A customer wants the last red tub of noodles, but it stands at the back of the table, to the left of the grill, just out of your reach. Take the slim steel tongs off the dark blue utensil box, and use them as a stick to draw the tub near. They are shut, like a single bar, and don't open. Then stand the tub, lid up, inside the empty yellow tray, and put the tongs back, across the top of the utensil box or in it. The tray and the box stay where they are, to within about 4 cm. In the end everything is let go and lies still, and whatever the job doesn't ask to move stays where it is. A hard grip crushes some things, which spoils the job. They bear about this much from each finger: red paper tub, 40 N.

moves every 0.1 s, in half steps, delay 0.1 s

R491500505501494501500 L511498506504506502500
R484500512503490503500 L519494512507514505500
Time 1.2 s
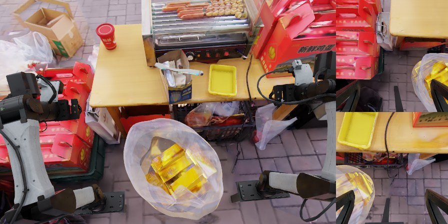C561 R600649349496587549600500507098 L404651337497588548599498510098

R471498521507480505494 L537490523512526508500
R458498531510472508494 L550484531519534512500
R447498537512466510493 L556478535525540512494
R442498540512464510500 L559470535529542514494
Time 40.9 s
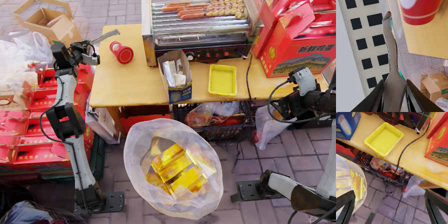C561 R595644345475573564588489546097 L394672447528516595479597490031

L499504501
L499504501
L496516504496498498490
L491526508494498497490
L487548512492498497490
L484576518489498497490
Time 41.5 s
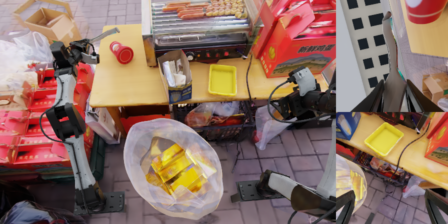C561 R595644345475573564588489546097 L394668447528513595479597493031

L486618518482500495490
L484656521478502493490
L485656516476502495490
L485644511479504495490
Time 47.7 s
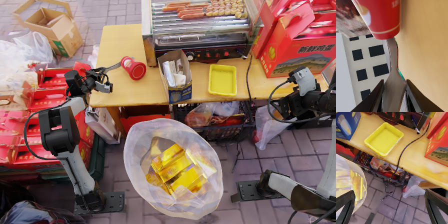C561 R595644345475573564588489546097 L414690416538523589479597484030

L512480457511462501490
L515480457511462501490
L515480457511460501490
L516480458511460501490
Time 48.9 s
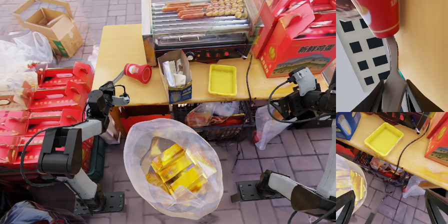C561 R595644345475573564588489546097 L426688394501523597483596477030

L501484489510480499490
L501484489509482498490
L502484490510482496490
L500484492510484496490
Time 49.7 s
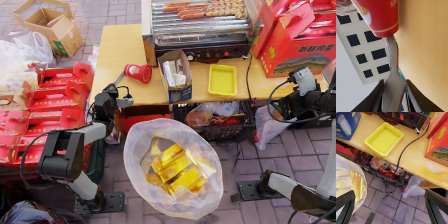C561 R595644345475573564588489546097 L428688391493523597484596476030

L494484503510492499490
L494484503510492499490
L494484503509494498490
L496486504509494498490
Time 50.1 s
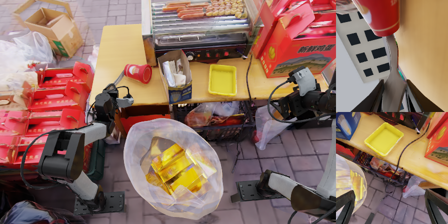C561 R595644345475573564588489546097 L428688390491522597484596477030

L497490503506496497490
L499496501
L500502503
L501504501
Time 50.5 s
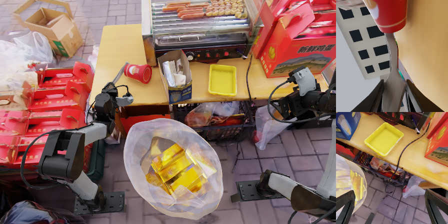C561 R595644345475573564588489546097 L427686391489518598485597480030

L501506501
L501508501
L501506501
L501506501
L501506501
L501506501
L501506501
L501506501
L500506500
L501506501
L501506501
L501506501
L500506500
L493500504499496501490
L484494506499492501490
L479468500494490497490
L475442496493490493490
L478406485491494487490
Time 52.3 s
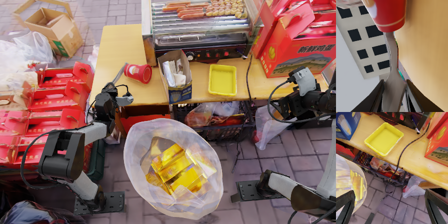C561 R595644345475573564588489546097 L427686391488521597486596477030

L486368472492498483490
L492352464492502480490
L493364460487506477490
L505398455477510475490
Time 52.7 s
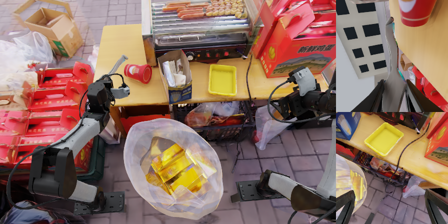C561 R595644345475573564588489546097 L426667389489523597494597476030

L516422453469514472490
L530446453467516470490
L536456453469516469490
L539466454470516468490
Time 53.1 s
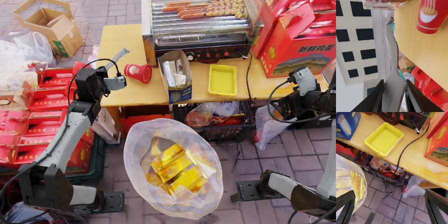C561 R595644345475573564588489546097 L429653386497533594504594467030

L543468455472516469490
L549468458474518469490
L557472461476518468490
L568484465473520468490
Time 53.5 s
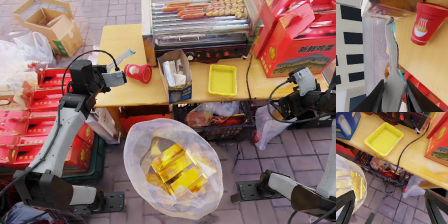C561 R595644345475573564588489546097 L434648382508543590515589456030

L574494468470520465490
L575500472468520465490
L572504472468520465490
L569502472469520466490
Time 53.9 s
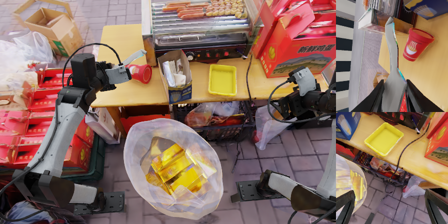C561 R595644345475573564588489546097 L444645380522550584525581446030

L569498472470520465490
L571498473472518466490
L569498475473518468490
L579500477472520466490
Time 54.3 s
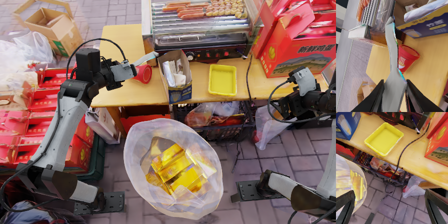C561 R595644345475573564588489546097 L454644378535554576532569435030

L587500480469522463490
L597504484466522460490
L602508488466522460490
L581508488472518466490
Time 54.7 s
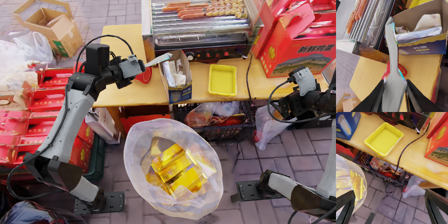C561 R595644345475573564588489546097 L466645378550556566537555425030

L575510491474516469490
L570506493477514472490
L568500497483512475490
L561504498487512480490
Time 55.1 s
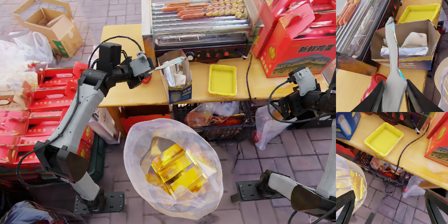C561 R595644345475573564588489546097 L477649379560557556539540417030

L547502498492510483490
L537498502496508484490
L531496501501508486490
L530502500501508489490
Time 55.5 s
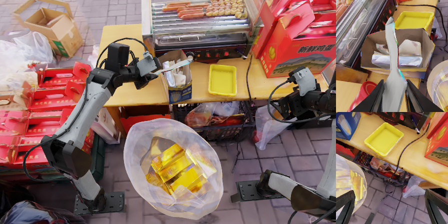C561 R595644345475573564588489546097 L483651379564556552540533415030

L528510498499508490490
L527520497495508491490
L524522497493508493490
L523522498495508494490
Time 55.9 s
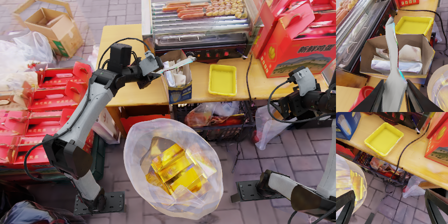C561 R595644345475573564588489546097 L486651380566554552540533415030

L519516497497508494490
L516512494497508494490
L513508494497508494490
L512506492499508496490
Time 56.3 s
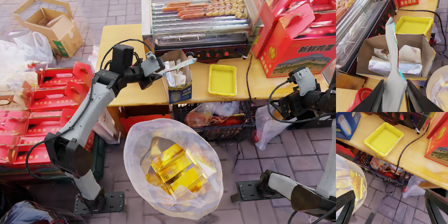C561 R595644345475573564588489546097 L487653380567554551541531414030

L512506492497508497490
L512508492497508497490
L510506493497508497490
L506506495
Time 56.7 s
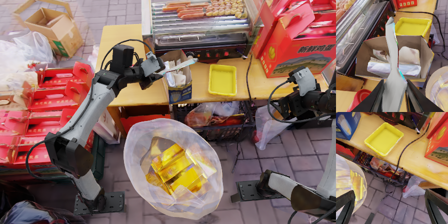C561 R595644345475573564588489546097 L488653380568553550540530413030

L503506497
L500504500
hold
hold
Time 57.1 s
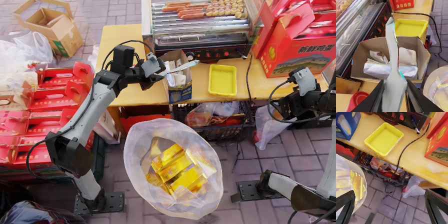C561 R595644345475573564588489546097 L489654379570553548538529412030

hold
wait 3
L497506503503498500490
L497512503503498497490
L497522503504496496490
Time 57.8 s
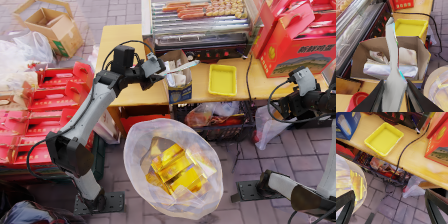C561 R595644345475573564588489546097 L489655380570553548538529412030

L496518501506496495490
L494502500510496493490
L492488497507496493490
L489486491506494495490
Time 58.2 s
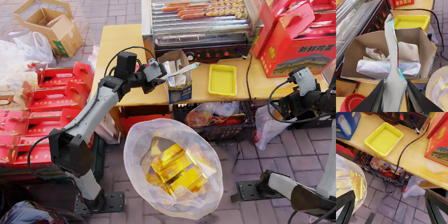C561 R595644345475573564588489546097 L490662381571551548538530412030

L488486490503494494490
L486490488503494494490
L485494489502494496490
L488496490499494496490
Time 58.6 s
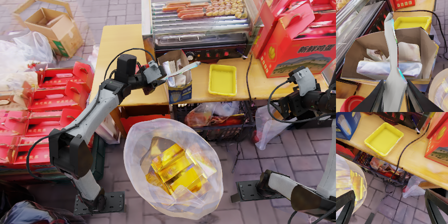C561 R595644345475573564588489546097 L490663381572548550538533414030

L489496488497494497490
L489496488496494498490
L488496487494494500490
L485496487494494500490
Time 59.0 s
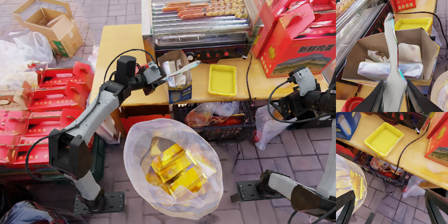C561 R595644345475573564588489546097 L490663382573546551539534414030

L485496487494494500490
L485496487494494500490
L488496487493494501490
L491498490493496501490
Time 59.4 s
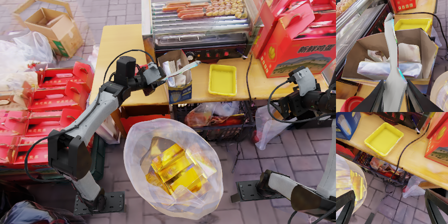C561 R595644345475573564588489546097 L490663381573546551540533414030

L492498494
L494498497
L496498498
hold
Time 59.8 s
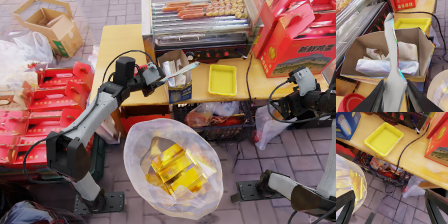C561 R595644345475573564588489546097 L489663380572547551540531414030

hold
hold
hold
L499498501503500500530
L499498501503500500530
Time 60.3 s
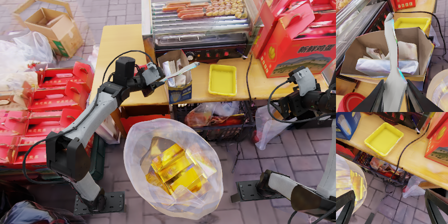C561 R595644345475573564588489546097 L489663379572547551541531414031

L500498503503500500526
L500496503
L500494503
L500494503
L500494503
L490484495
L481472488
L463458477501500501500
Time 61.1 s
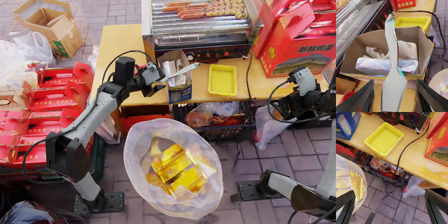C561 R595644345475573564588489546097 L488662379572547551541531414058

L450452469500502506500
L447466475501506513506
L454474482502510520506
L459488494503514527509
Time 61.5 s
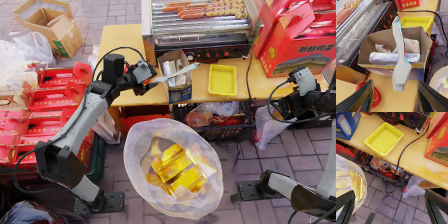C561 R595644345475573564588489546097 L480655377568548555542535416062

L460500498503516533506
L460516507503516538509
L457538515499516544507
L455558522495514548510
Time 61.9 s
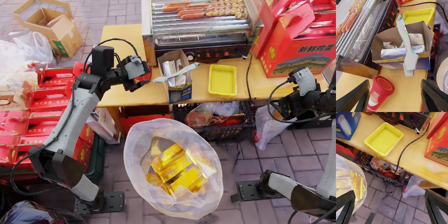C561 R595644345475573564588489546097 L473648377564553556533547418073

L452566525494512549507
L451564523494510549510
L452558522494510546507
L456558524494510544510
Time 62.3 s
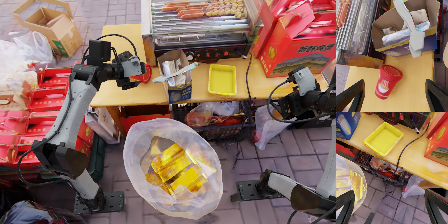C561 R595644345475573564588489546097 L466650381554563555518556419086

L458560525495510542506
L458566531495510542508
L459568535495510542506
L460578551497510544500
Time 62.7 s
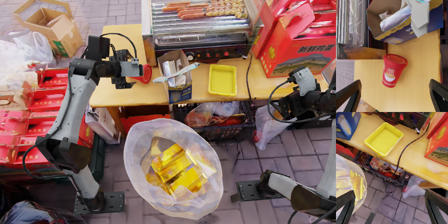C561 R595644345475573564588489546097 L459652384544570556504561421096

L465586556495510542500
L469588558495508539500
L478584550494506532500
L484574542493506525500
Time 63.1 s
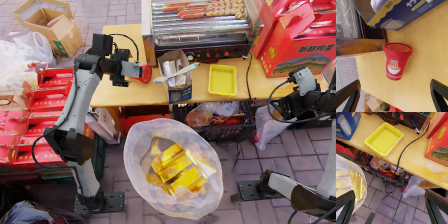C561 R595644345475573564588489546097 L455659391533576557490562422097

L490560539495504518500
L493554536495504515500
L496552531494502511500
L497552530494502511500
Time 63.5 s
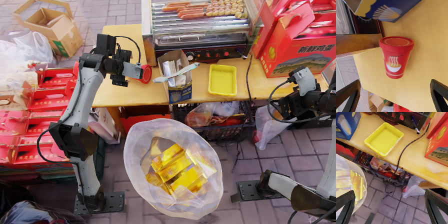C561 R595644345475573564588489546097 L453664395527578557483562423097

L499550528494502508500
L500550530494502508500
L500550530495502507500
L502546528495502507500
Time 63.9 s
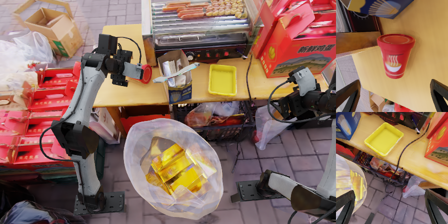C561 R595644345475573564588489546097 L452666397525579556481561423097

L503542524496502504500
L502538523496502504500
L503536521
L503536521
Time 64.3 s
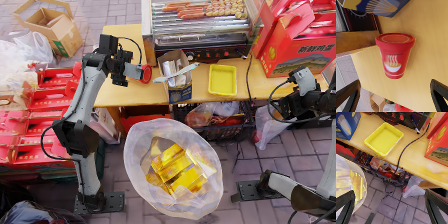C561 R595644345475573564588489546097 L452667397524579556480561423097

L503538521
L502534517
L502522511
L501502504
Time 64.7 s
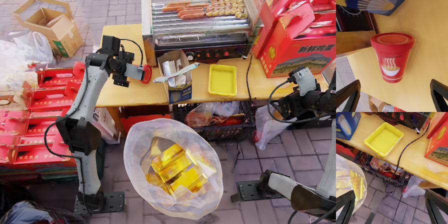C561 R595644345475573564588489546097 L452672400523581554479558421097

L501492501
L501492501
L501494499
L501494499
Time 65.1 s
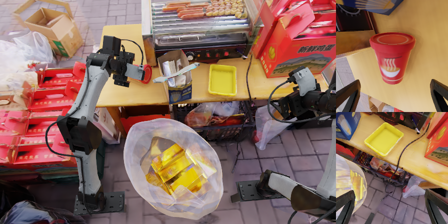C561 R595644345475573564588489546097 L452672400523581554479558422097

L500496497
L500496497
L500496497
L500496497
hold
L500496497
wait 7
L502508509
L503518519497502500500
L507534534496504501500
L511554550491504502500
L511590544484504504500
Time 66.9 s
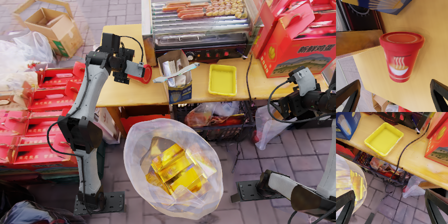C561 R595644345475573564588489546097 L453669404524578558479563425097

L511612533479504503500
L511608517479502503500
L512586519486502502500
L513568518490502501500
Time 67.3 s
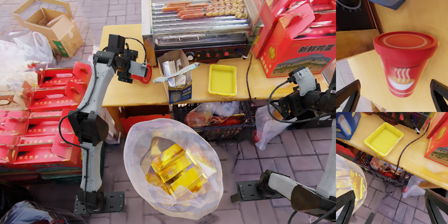C561 R595644345475573564588489546097 L454679410523580555477559423097

L511552517493502501500
L509550519
L509550519
L509556516493500501500
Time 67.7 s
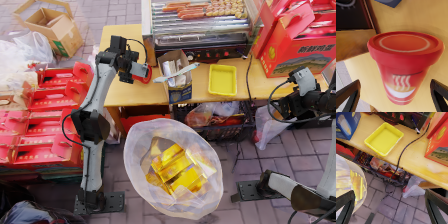C561 R595644345475573564588489546097 L455682412523581554477558422097

L511558517493500501500
L511558517493500501500
L512554519
L512550516
